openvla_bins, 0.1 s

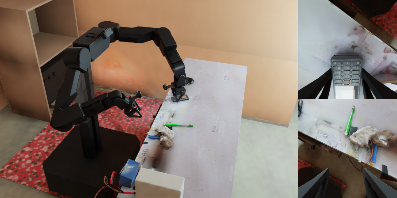R -54 78 1749, 70 51 50, 16 57 -81, 59. L 182 -9 2046, -9 84 54, -28 -54 79, 50. Camera 1167, 0 -83 -56

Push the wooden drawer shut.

128 128 127 128 128 128 153 127 129 129 128 128 128 19
